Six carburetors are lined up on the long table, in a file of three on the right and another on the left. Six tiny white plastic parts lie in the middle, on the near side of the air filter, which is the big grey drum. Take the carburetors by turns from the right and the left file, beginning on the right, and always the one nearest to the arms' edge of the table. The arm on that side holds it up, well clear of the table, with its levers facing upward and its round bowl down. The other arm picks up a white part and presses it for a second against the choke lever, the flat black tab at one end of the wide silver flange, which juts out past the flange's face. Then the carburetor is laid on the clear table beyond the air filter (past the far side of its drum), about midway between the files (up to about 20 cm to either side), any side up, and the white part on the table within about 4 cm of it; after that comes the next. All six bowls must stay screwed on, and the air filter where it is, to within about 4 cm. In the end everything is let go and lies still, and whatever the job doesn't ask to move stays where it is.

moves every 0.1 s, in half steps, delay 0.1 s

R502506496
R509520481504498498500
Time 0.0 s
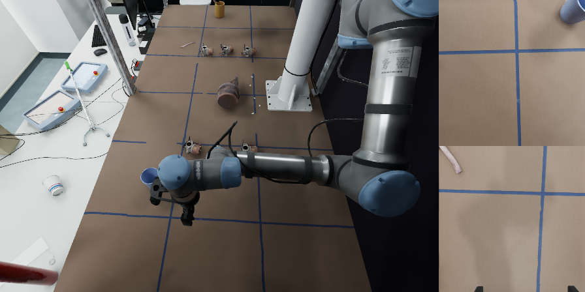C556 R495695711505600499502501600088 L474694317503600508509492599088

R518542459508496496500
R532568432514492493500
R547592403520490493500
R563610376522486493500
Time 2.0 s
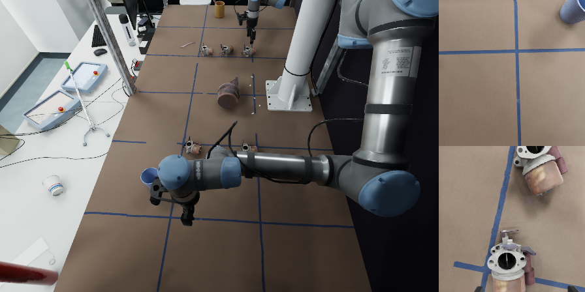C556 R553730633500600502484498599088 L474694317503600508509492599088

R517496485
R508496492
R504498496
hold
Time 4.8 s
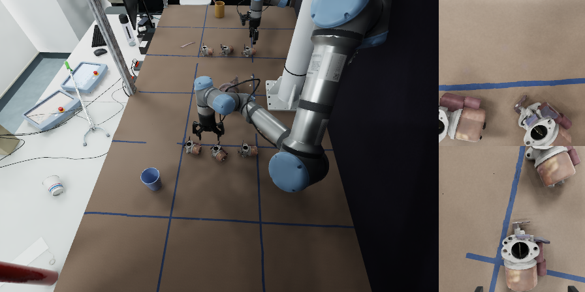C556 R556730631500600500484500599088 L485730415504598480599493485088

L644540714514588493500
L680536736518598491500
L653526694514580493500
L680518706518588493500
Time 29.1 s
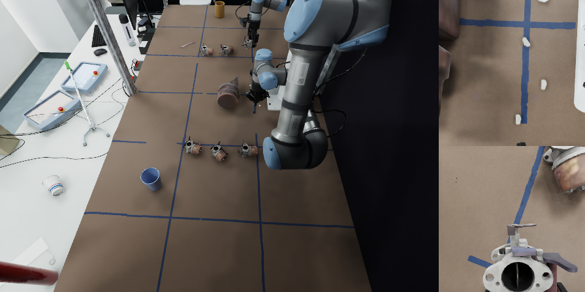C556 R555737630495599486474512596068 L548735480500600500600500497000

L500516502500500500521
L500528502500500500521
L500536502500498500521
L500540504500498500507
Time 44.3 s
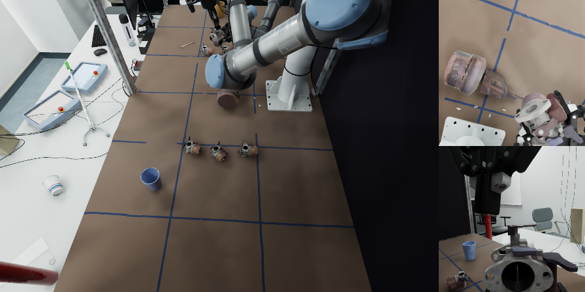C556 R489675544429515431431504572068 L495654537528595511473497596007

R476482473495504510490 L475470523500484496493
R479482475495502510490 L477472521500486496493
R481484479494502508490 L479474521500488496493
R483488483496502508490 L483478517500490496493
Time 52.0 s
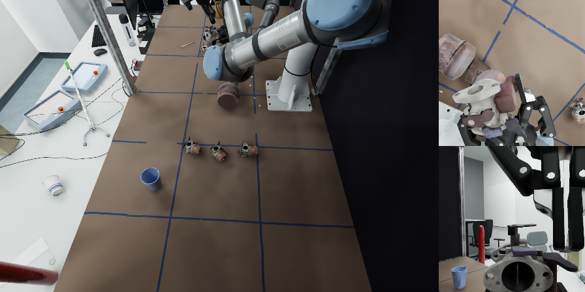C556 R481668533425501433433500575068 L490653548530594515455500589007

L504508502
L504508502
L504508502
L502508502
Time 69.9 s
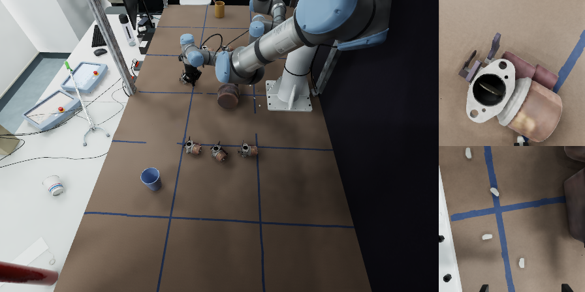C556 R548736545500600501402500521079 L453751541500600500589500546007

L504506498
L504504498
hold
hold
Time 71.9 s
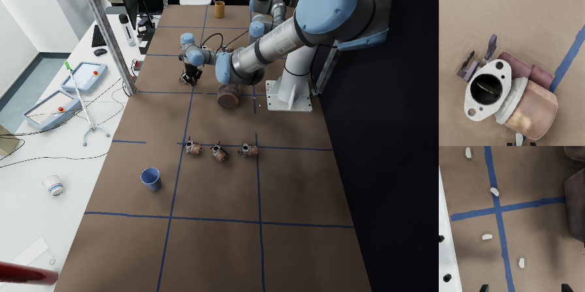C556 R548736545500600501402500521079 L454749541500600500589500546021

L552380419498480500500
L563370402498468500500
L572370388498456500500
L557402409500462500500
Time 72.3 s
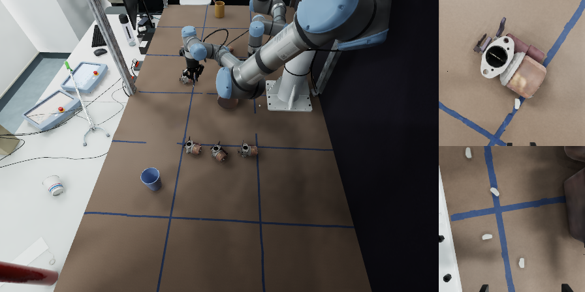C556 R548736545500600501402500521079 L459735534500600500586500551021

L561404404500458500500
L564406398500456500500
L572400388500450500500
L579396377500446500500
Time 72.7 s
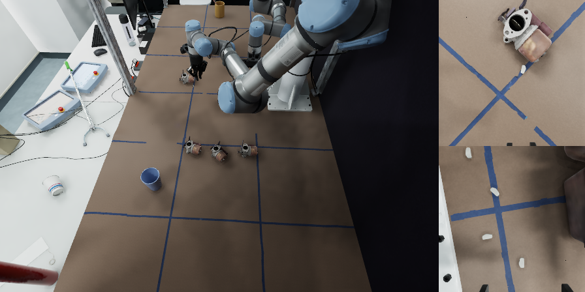C556 R548736545500600501402500521079 L466722523500600500575500566021

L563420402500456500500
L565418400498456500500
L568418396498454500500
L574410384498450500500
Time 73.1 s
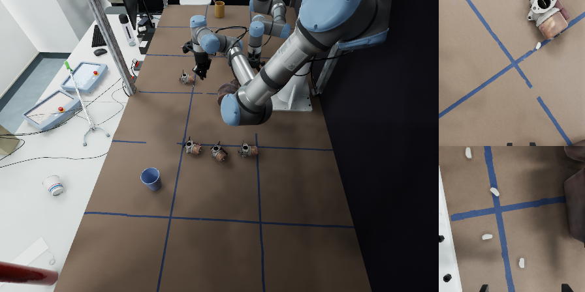C556 R548736545500600501402500521079 L474711510500600500561500579021

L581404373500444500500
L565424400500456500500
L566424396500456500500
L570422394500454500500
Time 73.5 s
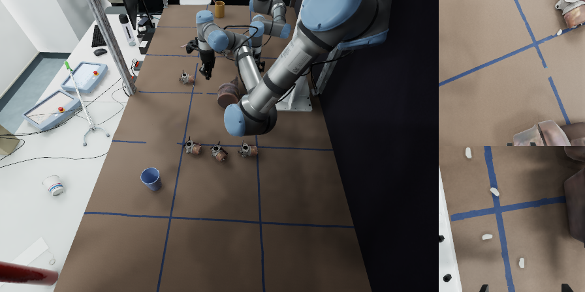C556 R548736545500600501402500521079 L483700497500600500543500590021

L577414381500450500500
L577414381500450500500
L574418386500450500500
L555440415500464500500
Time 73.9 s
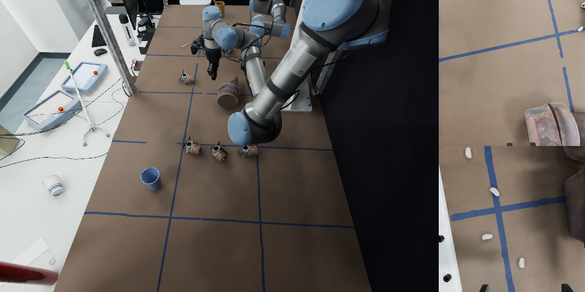C556 R548736545500600501402500521079 L491690484500600500525500597021

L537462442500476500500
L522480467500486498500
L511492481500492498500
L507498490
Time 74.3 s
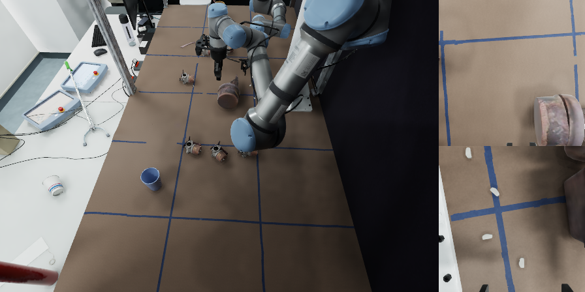C556 R548736545500600501402500521079 L496684476500600500513500599021

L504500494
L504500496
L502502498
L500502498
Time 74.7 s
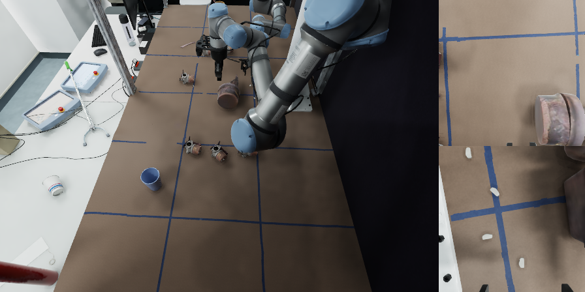C556 R548736545500600501402500521079 L497684475500600500511500599021

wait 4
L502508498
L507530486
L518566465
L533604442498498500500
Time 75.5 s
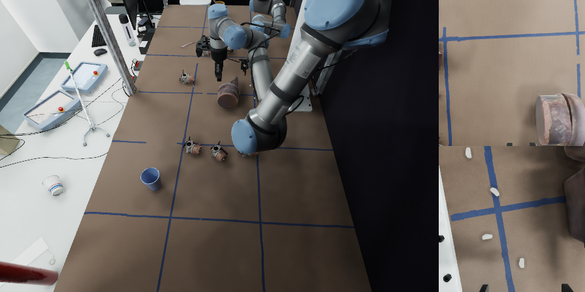C556 R548736545500600501402500521079 L497685475500600500511500599021

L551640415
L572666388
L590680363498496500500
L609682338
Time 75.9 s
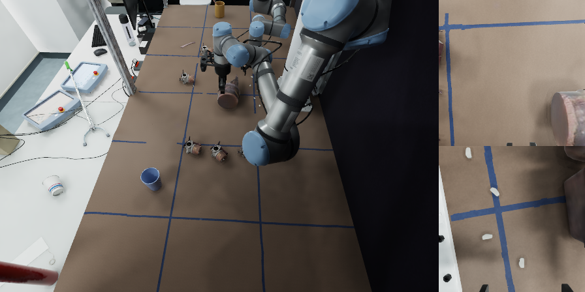C556 R548736545500600501402500521079 L502701465500600499511501599021

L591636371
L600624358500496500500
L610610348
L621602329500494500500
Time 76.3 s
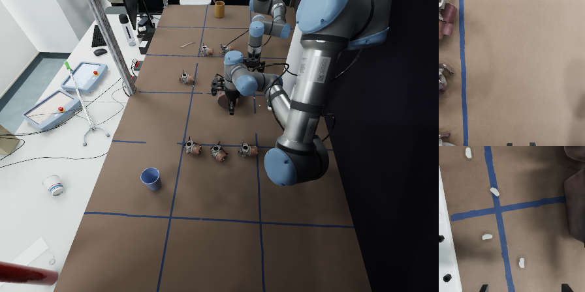C556 R548736545500600501402500521079 L514720448500600499509501600021

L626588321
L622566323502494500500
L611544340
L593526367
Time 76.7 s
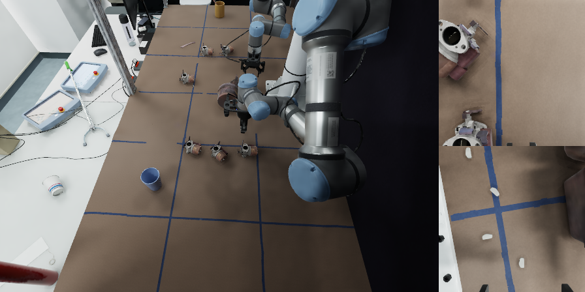C556 R548736545500600501402500521079 L528731427500600499507501600021

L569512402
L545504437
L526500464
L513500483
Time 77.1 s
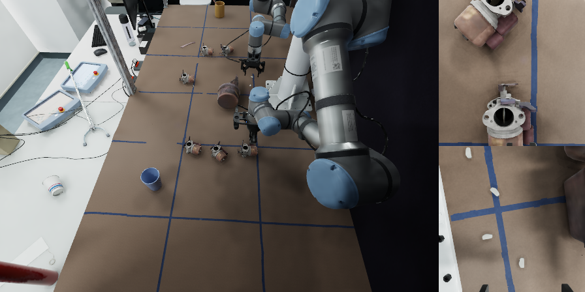C556 R548736545500600501402500521079 L537734414500600500506500600021

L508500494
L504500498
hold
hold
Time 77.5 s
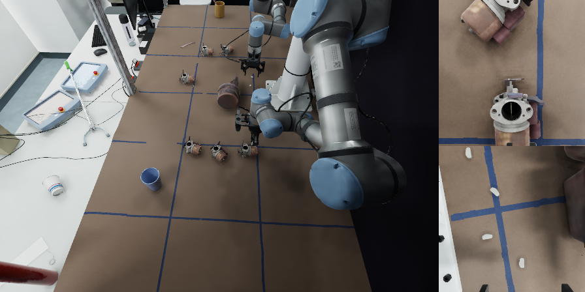C556 R548736545500600501402500521079 L539734412500600500506500600021

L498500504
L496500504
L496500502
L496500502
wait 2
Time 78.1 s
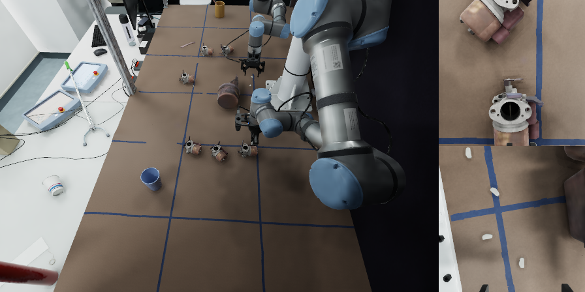C556 R548736545500600501402500521079 L539734412500600500506500600021

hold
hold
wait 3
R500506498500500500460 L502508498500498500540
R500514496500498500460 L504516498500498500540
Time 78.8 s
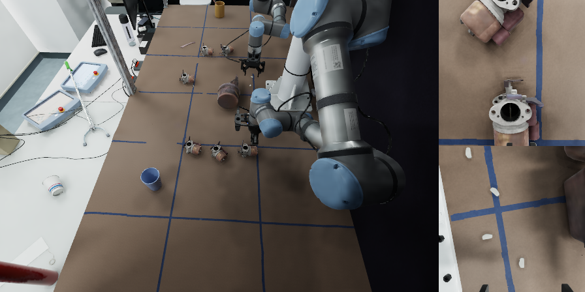C556 R548736545500600501402500521079 L538734412500600500506500600021

R500524494500498500460 L506528496500496500540
R500532494 L508536496500496500540
R500534492500496500460 L508538496500496500540
R500534494500496500472 L506540500500498500537
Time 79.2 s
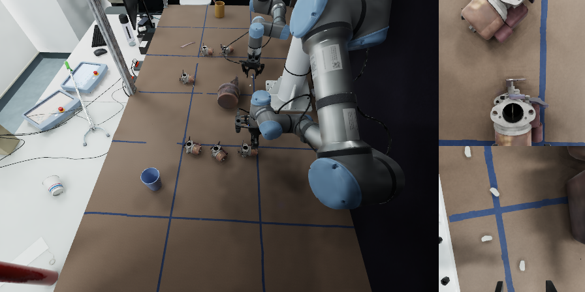C556 R548739544500600501402500520044 L539737411500600500505500600056

R500534496500498500483 L504538500500498500527
R500532498500498500483 L502536502500500500527
R500530498500500500490 L502532502502500500515
R500524500 L500526502
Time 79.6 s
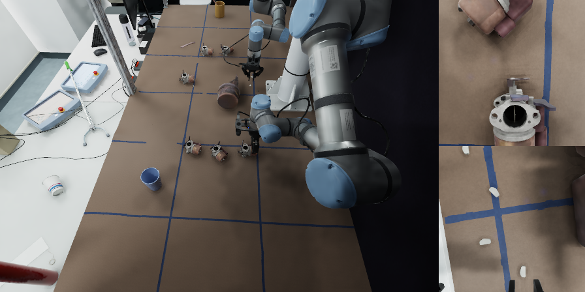C556 R548742544500600500402500519022 L539741411500600499504501600087

R500522500 L500524502
R500520502 L500522504
R500520502 L500520504
R500518502 L500518504
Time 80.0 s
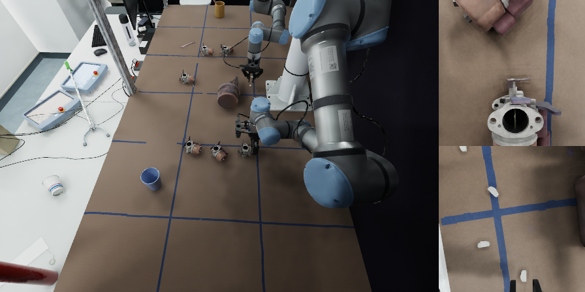C556 R548745544500600500402500519021 L539744411500600500504500600088

R500518502 L500518504
R500516502 L500516502
R500514502 L500516502
R500514502 L502514502
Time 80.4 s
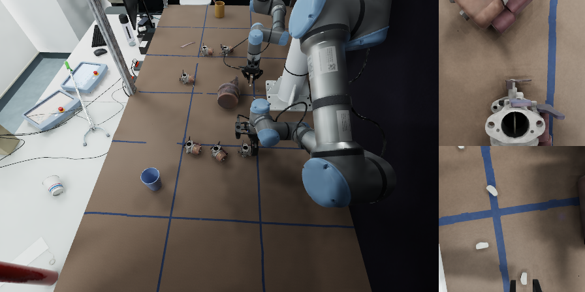C556 R548747544500600500402500519021 L539746411500600500504500600088

R500512502 L502510504
R500510502 L502510504
R500510502 L500508504
R500510502 L500508504
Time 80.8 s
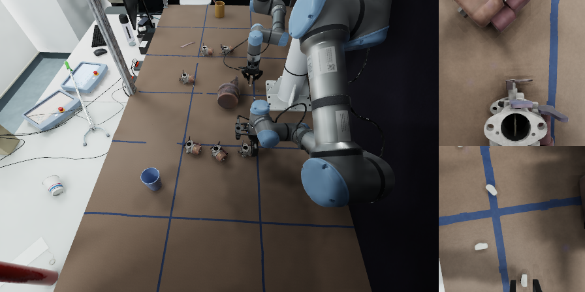C556 R548748544500600500402500519021 L539748411500600500504500600088

R500510502 L500508502
R500510502 L500508502
R500510502 L500508502
R500508502 L500508504
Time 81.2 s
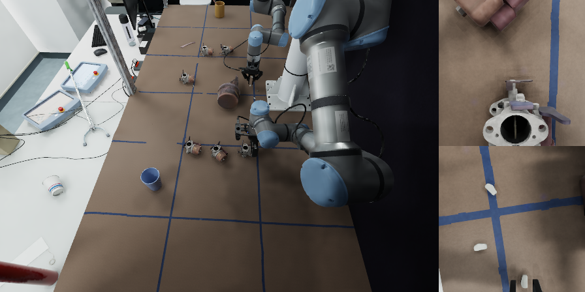C556 R548749544500600500402500519021 L539749411500600500504500600088

R500508500 L500508504
R500508500 L502510504
R500510500 L502510504
R500510500 L502510502
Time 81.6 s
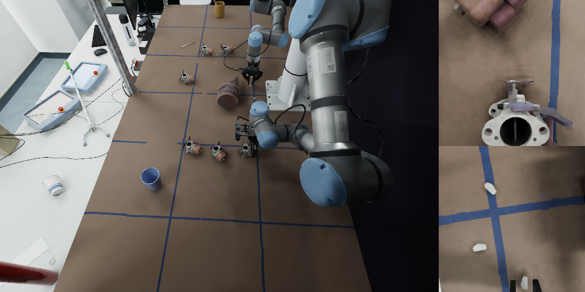C556 R548750544500600500402500519021 L539750411500600500504500600088

R500508500 L500508502
R500506500 L500504502
L500502504
hold
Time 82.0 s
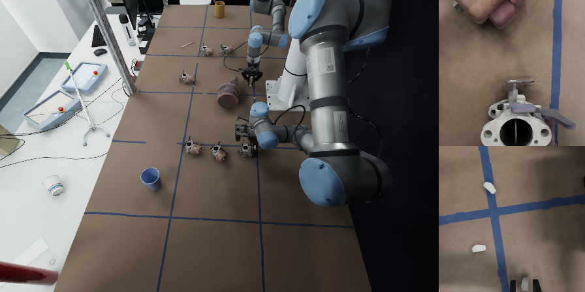C556 R548751544500600500402500519021 L539751411500600500504500600088

hold
hold
hold
hold
hold
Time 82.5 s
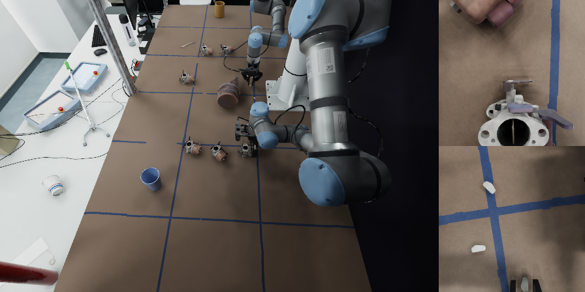C556 R548751544500600501402500519021 L539751411500600500504500600088

hold
hold
R500500498
hold
R500502498
hold
R500504498
hold
hold
R500504498
hold
hold
R500504500
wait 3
R500502500
R500502502
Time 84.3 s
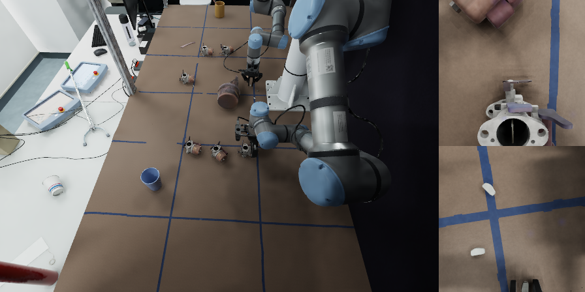C556 R548752543500600500402500519021 L539751411500600500504500600088

R500504502
hold
hold
R500504502
hold
hold
R500504500
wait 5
R500498500
R500496502
R500494502
R500492502
R500490502
R500490500
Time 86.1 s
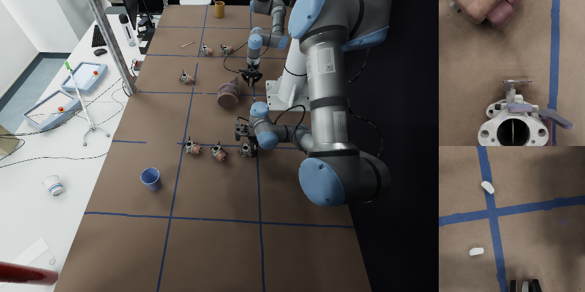C556 R548753543500600501402500520021 L539751411500600500504500600088

R500492500
R500494500
R500496500
hold
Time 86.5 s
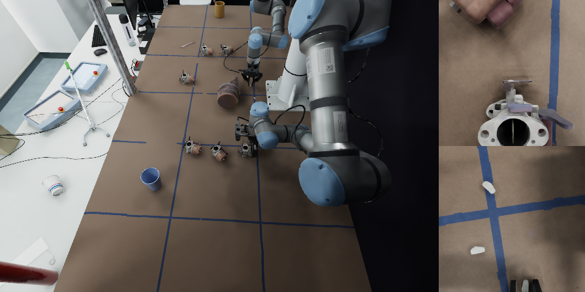C556 R548752544500600501402500520021 L539751411500600500504500600088

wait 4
R498502500
R498504502
R498506504
R498506504
R500508504
R500506504
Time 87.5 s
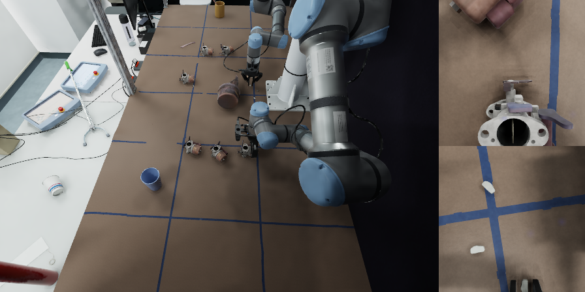C556 R548752544500600500402500519021 L539751411500600500504500600088

R500504502
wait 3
R500502502
R500502504
R500502506
R500500508
R502500508
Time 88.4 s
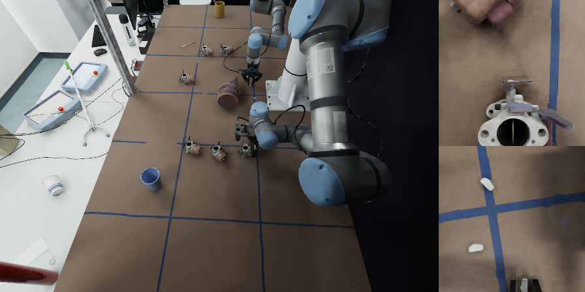C556 R548753545500600501402500519021 L539751411500600500504500600088

R500498506
R500498504
hold
hold
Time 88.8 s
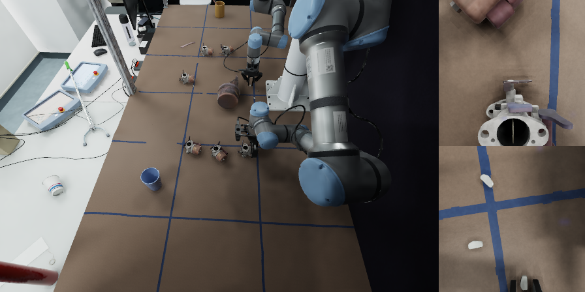C556 R548753545500600501402500519021 L539751411500600500504500600088

hold
hold
R500496500
hold
hold
hold
hold
hold
hold
R500502500
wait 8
R500500500500500500479 L500500500500500500460
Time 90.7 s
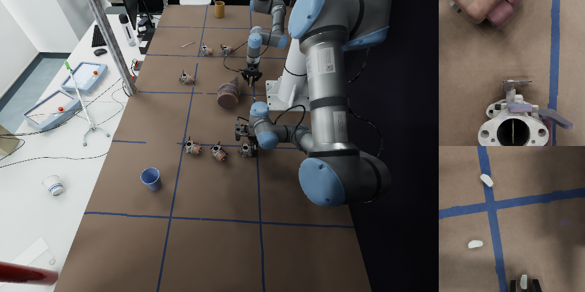C556 R548753545500600501402500519021 L539751411500600500504500600088

R500500500500500500479 L500500500500500500460
R500500500500500500479 L500500500500500500460
hold
R500500500500500500491 L500500500500500500460
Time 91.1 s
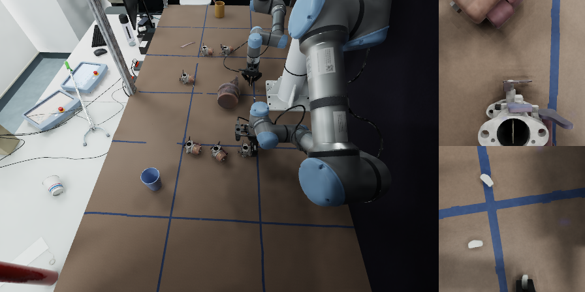C556 R548753545500600501402500519008 L539751411500600500504500600070

R500500500500500500493 L500500500500500500460
R500500500500500500493 L500500500500500500460
R500500500500500500493 L500500500500500500460
R500476500 L500486500
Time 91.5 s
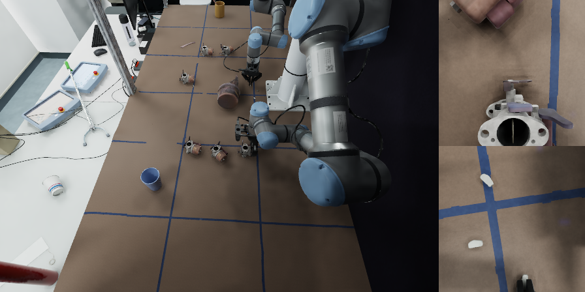C556 R548753545500600501402500519007 L539751411500600500504500600066

R502452500 L500474500
R502410500500508500493 L500450500502502502490
R500372500500518500493 L500430500504504504490
R500356500500534500493 L496420506513514511490
R500350498500548500493 L493418510521522519490
